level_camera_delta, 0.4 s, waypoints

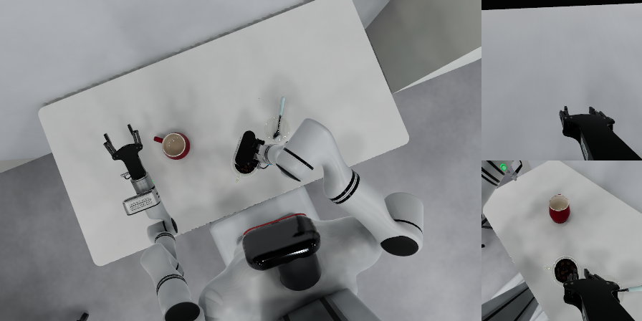R 33 1200 75, -30 95 10, 33 0 95, 21. L -345 1043 119, -35 -31 88, 91 9 39, 62. Camera 1301, 0 100 4, 100 0 0

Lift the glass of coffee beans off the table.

R497524503500500499499
